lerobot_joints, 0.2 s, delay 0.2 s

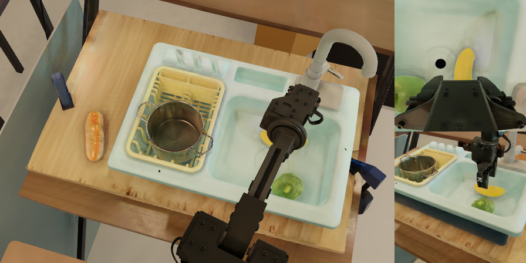R joints -9 14 3 2 66 -105, 364 -56 56, 10 1 -99, 99 8 10, 46. Camera 4 -12 768, 41 13 -90, 30 -95 0
{"j1.pos": -9.2, "j2.pos": 14.4, "j3.pos": 3.3, "j4.pos": 2.0, "j5.pos": 66.3, "j6.pos": -104.9, "grip.pos": 82}

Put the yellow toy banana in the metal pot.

{"j1.pos": -9.3, "j2.pos": 15.8, "j3.pos": 4.8, "j4.pos": 2.2, "j5.pos": 62.2, "j6.pos": -105.7, "grip.pos": 82}
